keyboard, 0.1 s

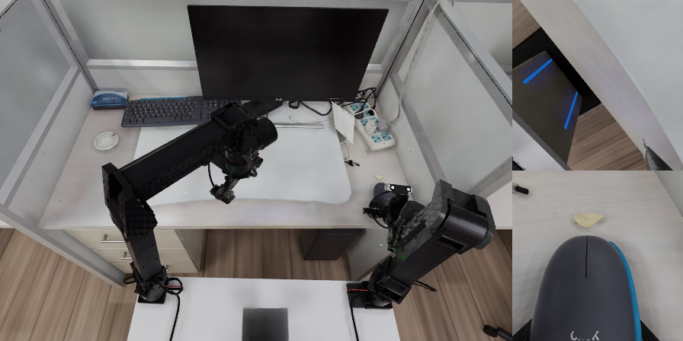R 448 837 440, 11 52 85, 99 0 -13, 60. L -31 649 377, -4 100 1, 54 2 84, 87. Camera 847, 2 83 55, 100 -2 0

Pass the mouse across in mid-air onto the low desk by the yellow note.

R> f2 x40
